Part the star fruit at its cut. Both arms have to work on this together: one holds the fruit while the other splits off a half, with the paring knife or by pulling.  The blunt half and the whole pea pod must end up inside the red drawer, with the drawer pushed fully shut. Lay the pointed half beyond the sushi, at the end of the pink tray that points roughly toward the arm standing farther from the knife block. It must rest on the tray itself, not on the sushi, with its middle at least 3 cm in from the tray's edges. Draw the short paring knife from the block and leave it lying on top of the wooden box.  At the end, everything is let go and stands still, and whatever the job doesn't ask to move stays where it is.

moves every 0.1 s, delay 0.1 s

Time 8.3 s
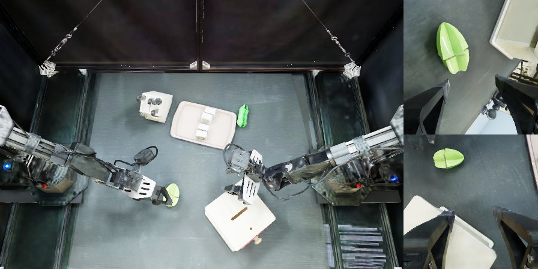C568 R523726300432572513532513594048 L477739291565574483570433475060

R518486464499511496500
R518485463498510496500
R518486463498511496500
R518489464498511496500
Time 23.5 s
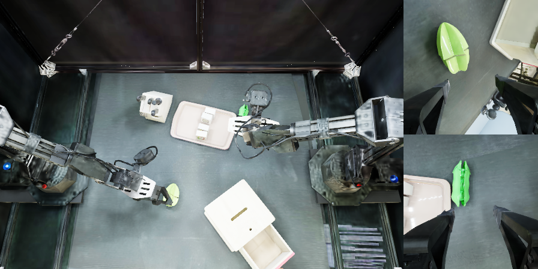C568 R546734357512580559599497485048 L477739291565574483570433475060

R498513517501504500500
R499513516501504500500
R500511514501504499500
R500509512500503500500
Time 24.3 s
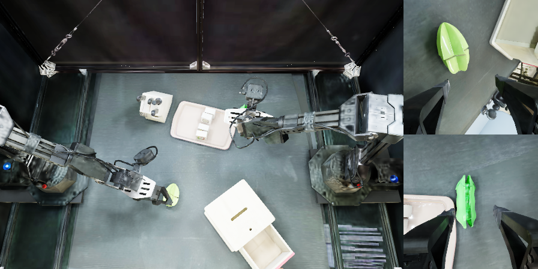C568 R544740364515579559598497480048 L476739291565574483570433475060

R501505508
R501504506
R501503503
R501501503
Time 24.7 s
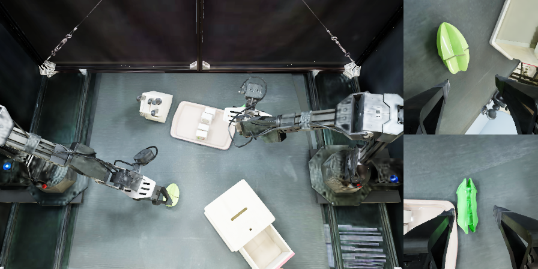C568 R544741366515579559598497479048 L476739291565574483570433475060

R501501503
R502501502
R502501502
hold
hold
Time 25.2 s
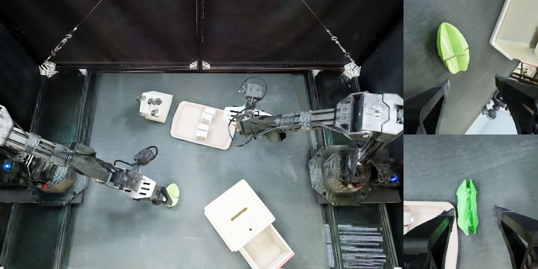C568 R545741366516579559597497478048 L476739291565574483570433475060

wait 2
R500508504
R499516507
R499519508
R501513504
R501510503
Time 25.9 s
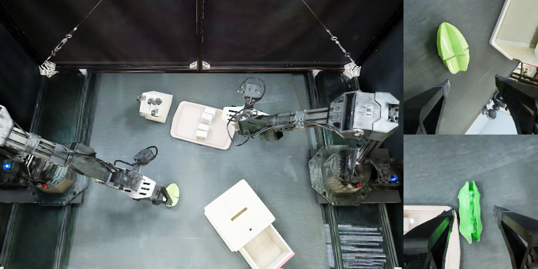C568 R544746369515579559597498477048 L476739291565574483570433475060

R501510503
R502511503
R502510503
R502507501
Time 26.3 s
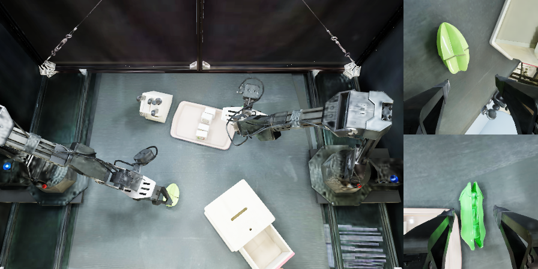C568 R544749370515579559597498477048 L476739291565574483570433475060

R502506501
R502507502
R502506502
R502505501
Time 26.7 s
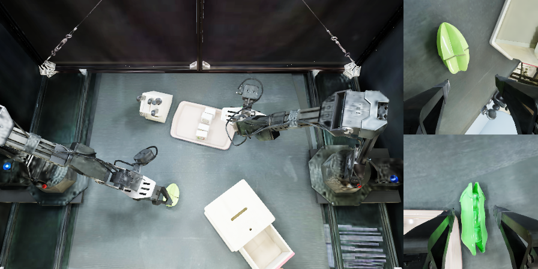C568 R544751371515579559597498477048 L476739291565574483570433475060

R502504500
R502503500
R502502500
R502501499500499499460
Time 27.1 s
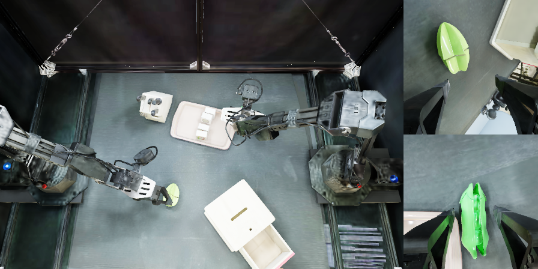C568 R544752371515579559597498477048 L476739291565574483570433475060

R502501499500499499460
R502501499500499499466
R503501499499500499469
R503501499499500499469
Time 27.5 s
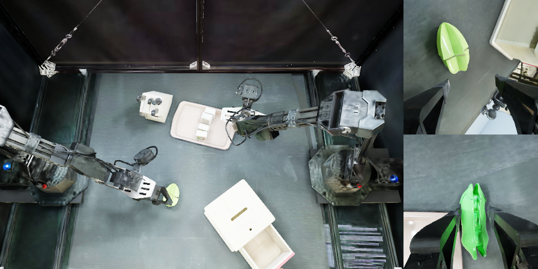C568 R543752371515579559597498478032 L476739291565574483570433475060

R503501499500500499469
R502501499
hold
R502501499
